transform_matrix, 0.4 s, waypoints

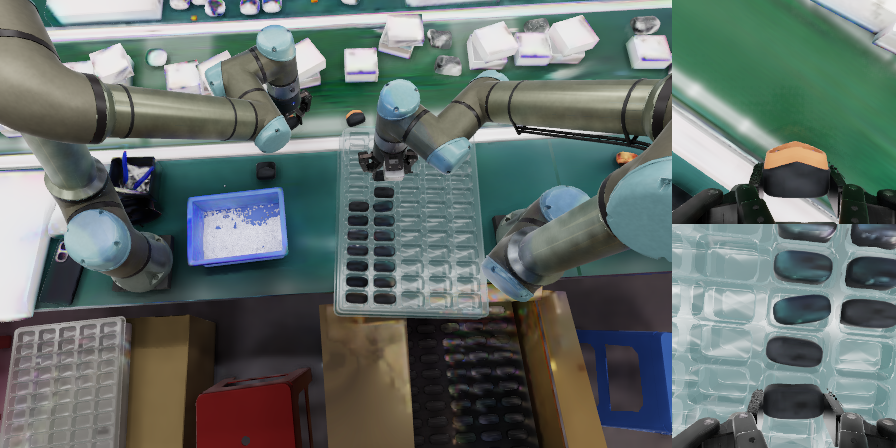R 183 -138 67, 0 0 -100, 0 100 0, 51. L 350 99 40, 0 1 -100, 58 -82 -1, 53. Camera -270 -2 1022, 32 0 -95, -6 -100 -1
right matrix: -1.000 -0.002 0.001 0.183 -0.002 1.000 0.002 -0.138 -0.001 0.002 -1.000 0.067; gripper: 0.051
left matrix: 0.817 0.577 -0.002 0.350 0.577 -0.817 0.006 0.099 0.002 -0.006 -1.000 0.040; gripper: 0.053

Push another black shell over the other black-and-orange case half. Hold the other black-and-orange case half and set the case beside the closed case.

right matrix: -1.000 -0.002 0.003 0.184 -0.002 1.000 0.005 -0.137 -0.003 0.005 -1.000 0.083; gripper: 0.011
left matrix: 0.817 0.577 -0.001 0.350 0.577 -0.817 0.004 0.098 0.002 -0.004 -1.000 0.060; gripper: 0.012
